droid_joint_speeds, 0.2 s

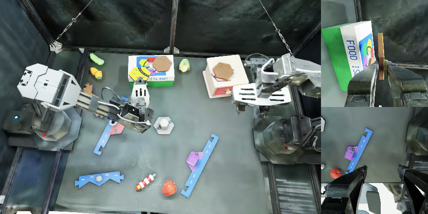R joints -4 -25 15 1 100 87, 3 -247 280, -1 -1 -100, 1 -100 1, 50. L joints -5 21 20 68 92 141, 174 115 155, 95 19 -25, 26 -3 97, 8. Camera -271 19 890, 41 1 -91, 5 -100 1

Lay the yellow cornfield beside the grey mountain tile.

[0.00, 0.00, 0.00, 0.00, 0.00, 0.00, 0.16, -0.31, -0.45, 0.45, 0.02, -0.41, 0.18, 1.00]
